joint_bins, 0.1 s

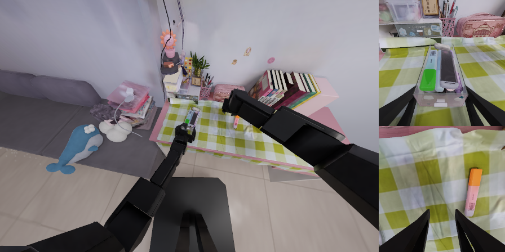R joints -43 24 60 -74 -58 -60 68, 616 -213 77, 17 -7 -98, -35 -94 1, 40. L joints -1 -1 -25 76 2 7 1, 543 31 35, 92 -30 -25, -31 -95 0, 71. Torso joints 39. Base. Camera 216 25 598, 51 0 -86, 1 -100 0

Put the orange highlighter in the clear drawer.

128 133 126 128 124 134 132 92 128 128 128 128 128 128 128 153 128 128 128 128
